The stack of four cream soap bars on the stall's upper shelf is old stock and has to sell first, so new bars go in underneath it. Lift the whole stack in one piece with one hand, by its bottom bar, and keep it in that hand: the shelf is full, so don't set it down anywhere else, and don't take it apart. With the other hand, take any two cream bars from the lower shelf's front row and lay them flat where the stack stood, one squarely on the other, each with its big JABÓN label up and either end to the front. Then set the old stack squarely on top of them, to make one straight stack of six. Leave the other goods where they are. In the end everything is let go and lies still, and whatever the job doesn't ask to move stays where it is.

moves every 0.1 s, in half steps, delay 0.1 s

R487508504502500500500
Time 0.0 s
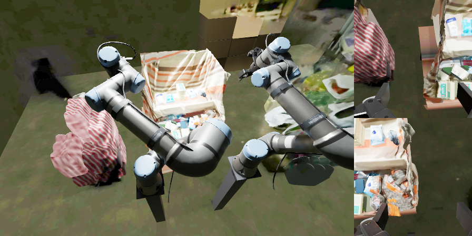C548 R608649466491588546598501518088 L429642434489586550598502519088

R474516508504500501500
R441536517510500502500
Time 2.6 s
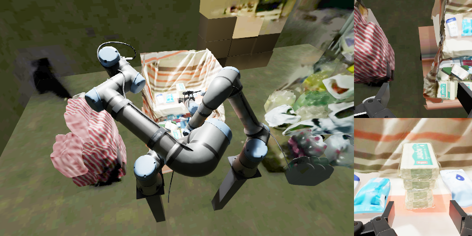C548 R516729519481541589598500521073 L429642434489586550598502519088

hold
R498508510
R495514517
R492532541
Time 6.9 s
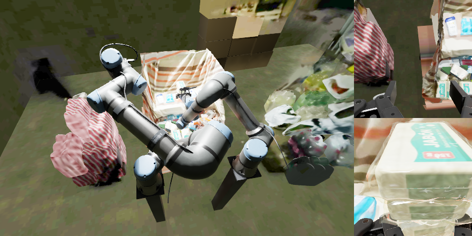C548 R511739544480541589598500521058 L432646435489586550598502519072

R513422480 L588602510499498504500
R527416472502502498490 L594610509497498504500
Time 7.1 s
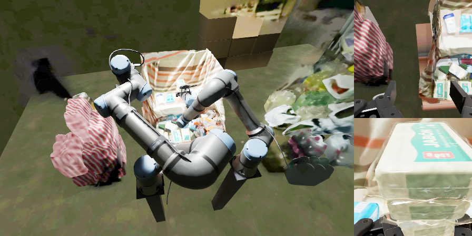C548 R511733543480541589598500522058 L438653435488586549598502520072

R557430458 L600614510497496504500
R578450452504502501490 L600612510499496504500
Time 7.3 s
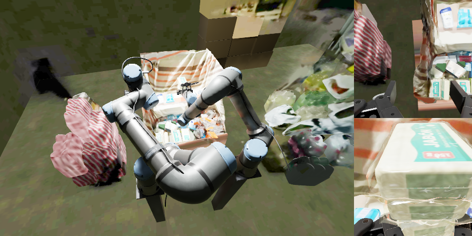C548 R514725540481541589598500521058 L447664436486586549598504520072

R602472443504502501490 L598614509
R608480442506502501490 L597614511499498504500
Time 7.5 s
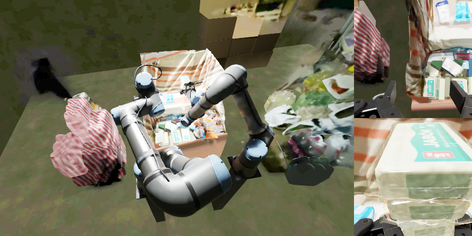C548 R522721536481539590598500520058 L456674437485586549598505521072

R613486439506502501490 L597616511497496504500
R613486441506502501490 L599616512497496504500
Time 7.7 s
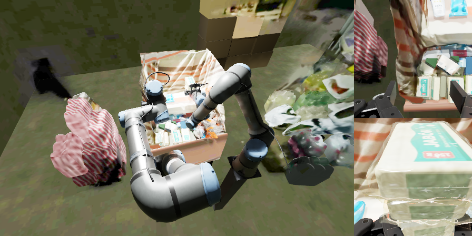C548 R532719530482538591598500520058 L465684438484586548597506522072

R606486442504502501490 L598614509497496504500
R604488445504502501490 L598614509
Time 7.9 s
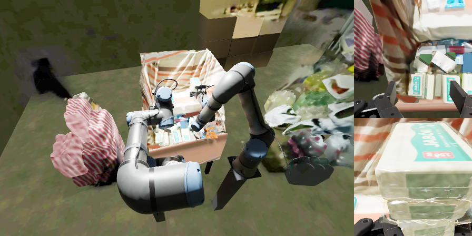C548 R542718525482536592598500519058 L474695439482586547597508523072

R586490453 L596616509499498504500
R573492461504502501490 L594618509499498504500
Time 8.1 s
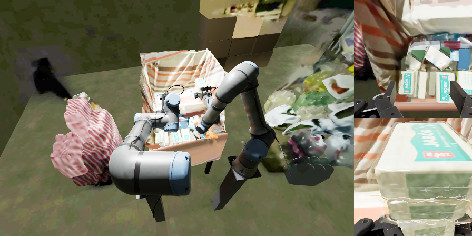C548 R551716520483535592598500518058 L483705440481586547597509524072

R547494473 L586626509
R535496481 L577630510497498504500
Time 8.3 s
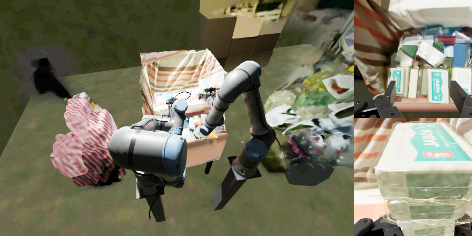C548 R557715517483533593598500518058 L492716441479586547596510524072

R515500492 L559638511
R507502497 L549642512
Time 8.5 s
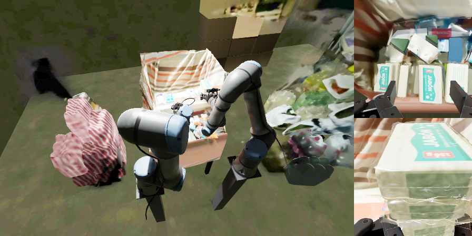C548 R560715515484533593598500517058 L499729442478586546596511525072

L530638513
L521630509500498502500
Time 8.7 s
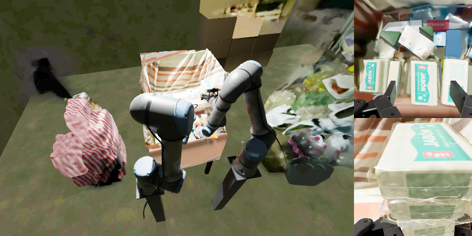C548 R561715515484533593598500517058 L503741443478586546596511525072

L507594507
L503566505
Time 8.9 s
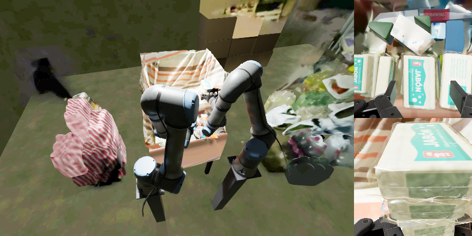C548 R561715515483533593598500518058 L505753444477586545596512525072

L499528504
L500512502
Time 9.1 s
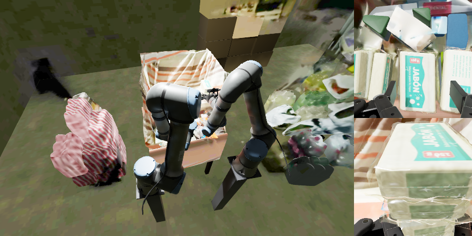C548 R560715515483533593598500518058 L505758444477586545596512526072

hold
hold
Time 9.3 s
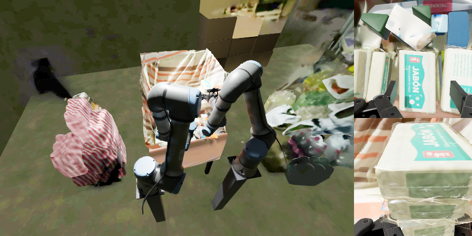C548 R560715515483533593598500518058 L505759444477586545596512526072

L499506508504500501500
L496512512508502501500
L491524521514502502500
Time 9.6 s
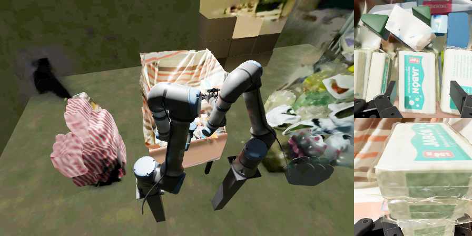C548 R560715515483533593598500518058 L505759445477585547596512526072

L488532524518504503500
L482540522515502504500
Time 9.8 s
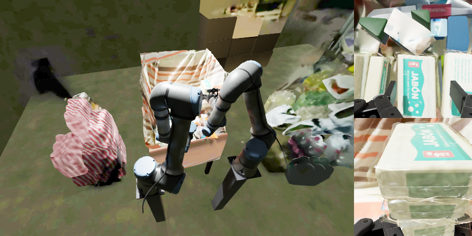C548 R560715515483533593598500518058 L504761447477583551596511525072

L481540517512502504500
L478538511506500503500
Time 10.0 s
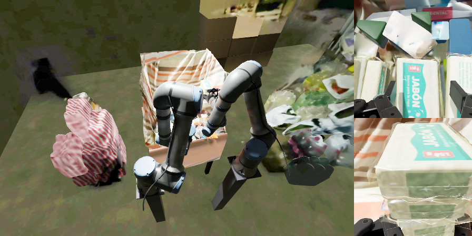C548 R560715515483533593598500518058 L503765449476580555596511525072

L476536508
L479532505
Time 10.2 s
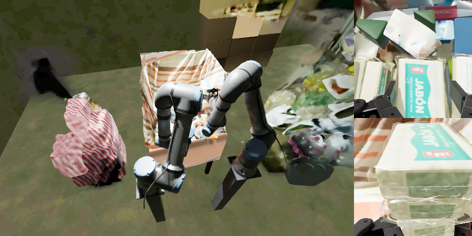C548 R560715515483533593598500518058 L501768450476579557596511525072

L483528505
L491516503500500500460
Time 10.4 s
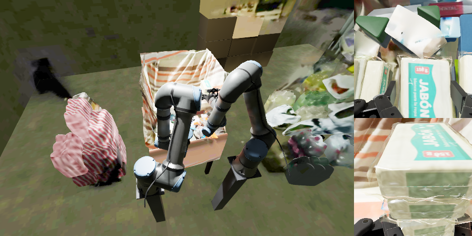C548 R560715515483533593598500518058 L499771451476579557596512525072

L496508501500500500460
L498502500500500500460
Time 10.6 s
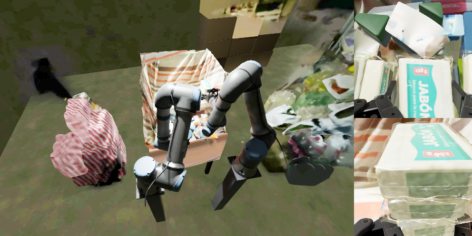C548 R560715515483533593598500518058 L498773451476579557596511525068

L498502500500500500466
L498502500500500500466
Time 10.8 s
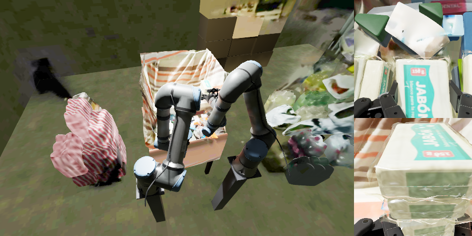C548 R560715515483533593598500518058 L498773451476579557596511525064

L500502498500500500466
L500484498496500499490
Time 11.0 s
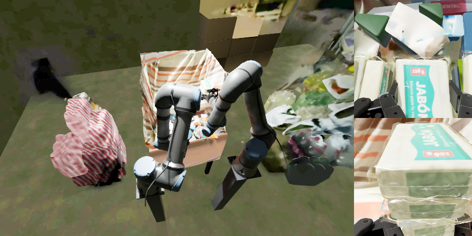C548 R560715515483533593598500518058 L498773451476579557596511525064

L501468496492500499490
L503426505486500496490
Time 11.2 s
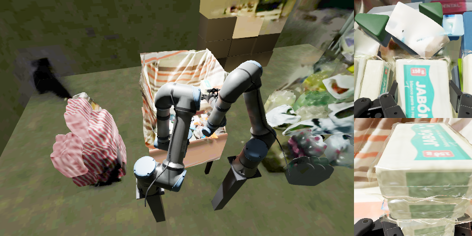C548 R560715515483533593598500518058 L498771451476579556596512525064

L506398511485498494490
L517380549487498492490
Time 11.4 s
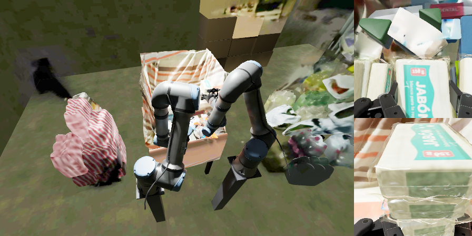C548 R560715515483533593598500518058 L498765451477582552596512524064

L526386579491500493490
L532394606495502493490
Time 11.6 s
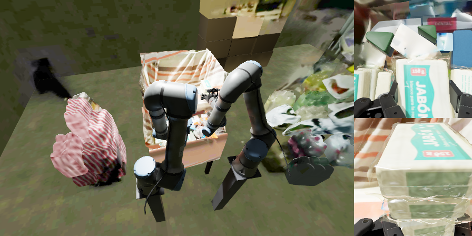C548 R560715515483533593598500518058 L500754455479585548596510524064

L534398609497502493490
L532410616497502493490
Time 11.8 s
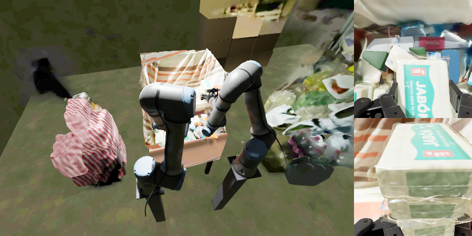C548 R560715515483533593598500518058 L503744465481586547597509524064

L531416622497502493490
L526432632495502493490
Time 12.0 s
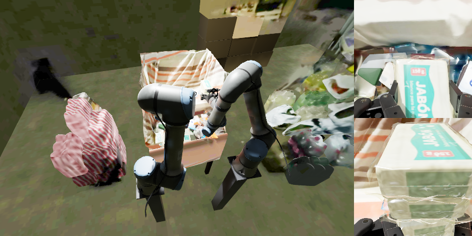C548 R560715515483533593598500518058 L506736476483587546597507523064

L523444639495500493490
L516470644493500495490
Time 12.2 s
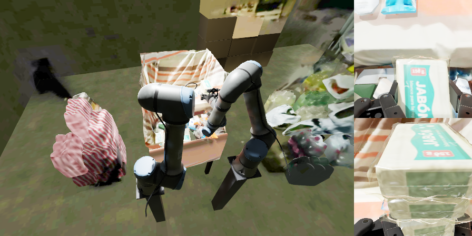C548 R560715515483533593598500518058 L509730488485588545597505522064

L511484648493500495490
L505502649493502495490
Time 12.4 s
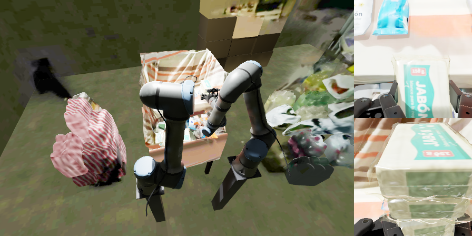C548 R560715515483533593598500518058 L510727502487589543597504522064

L503510650493502495490
L499524648493502495490
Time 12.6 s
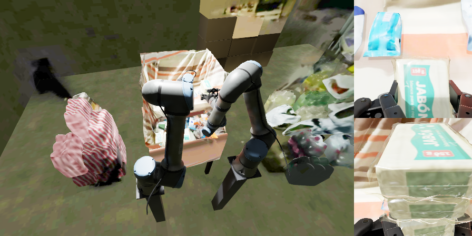C548 R560715515483533593598500518058 L511727515489590541598502522064

L499528648493500495490
L496546631495500495490
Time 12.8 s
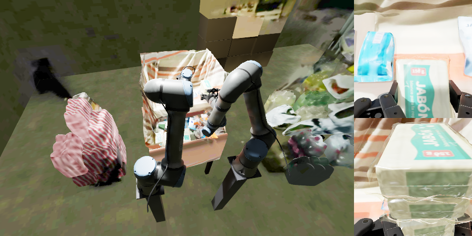C548 R560715515483533593598500518058 L511729529490592539598501521064

L496558615494500497490
L494558574
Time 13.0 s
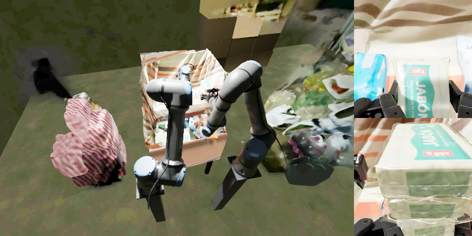C548 R560715515483533593598500518058 L511733541492592538598500521064

L495546546
L496526514
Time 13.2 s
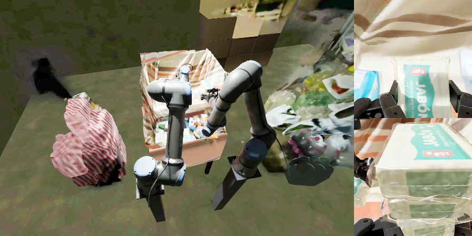C548 R560715515483533593598500518058 L510738548492593536598500521064

L497512508
hold
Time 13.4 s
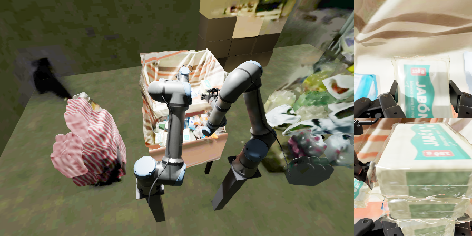C548 R560715515483533593598500518058 L510740549492593536598500521064

hold
L500508502
L500514502
L500524502
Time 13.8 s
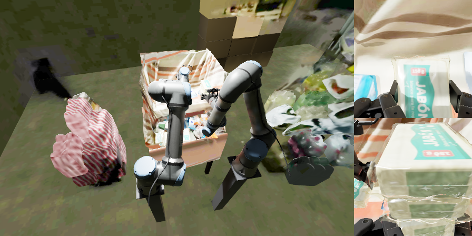C548 R560715515483533593598500518058 L510741549492593536598500521064

L500528502
L500530502
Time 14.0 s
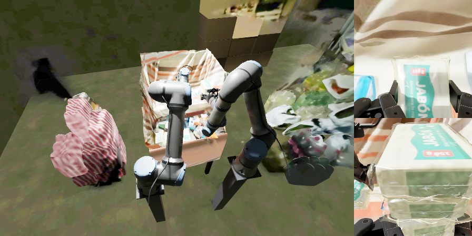C548 R560715515483533593598500518058 L510743549492593537598500521064

L498524500
L498514500500500500514
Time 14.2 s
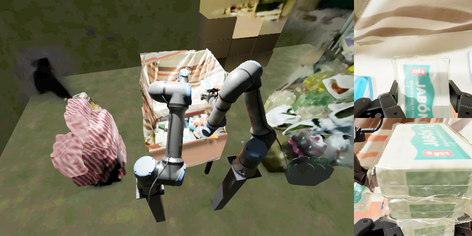C548 R560715515483533593598500518058 L510745550492593537598500521064

L498506500500500500509
L500504500500500500509
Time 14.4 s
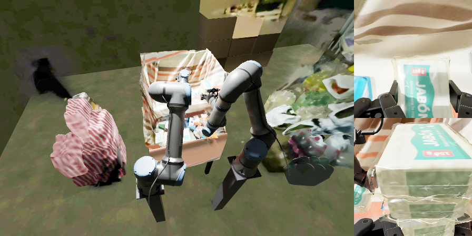C548 R560715515483533593598500518058 L510746550492593537598500521067

hold
hold
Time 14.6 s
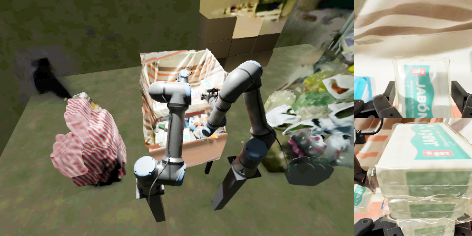C548 R560715515483533593598500518058 L510746550492593537598500521074

hold
hold
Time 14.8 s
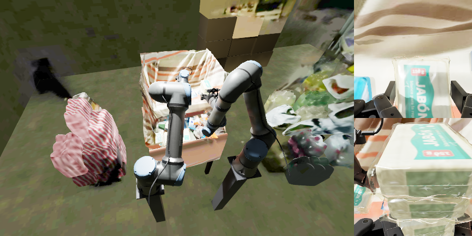C548 R560715515483533593598500518058 L510746550492593537598500521073

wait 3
L501484494
L502468490
L504430474
L506402462
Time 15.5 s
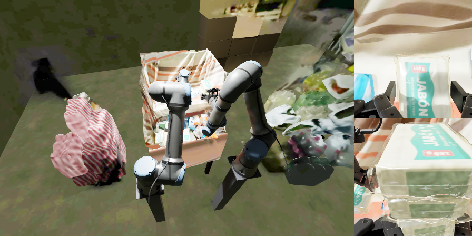C548 R560715515483533593598500518058 L510743548492593536598500521073

L494406420
L485430388498498500500
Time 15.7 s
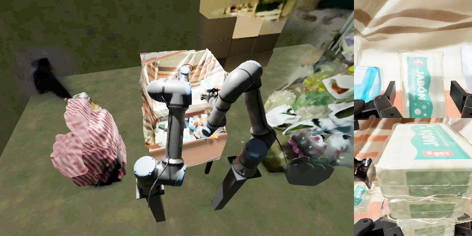C548 R560715515483533593598500518058 L510735544492593536598500521073

L475464362
L471480360
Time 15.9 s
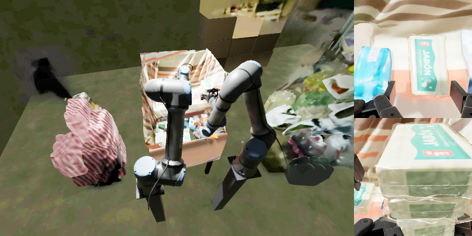C548 R560715515483533593598500518058 L509730533492593535598500522073

L468494355500498500500
L468494357
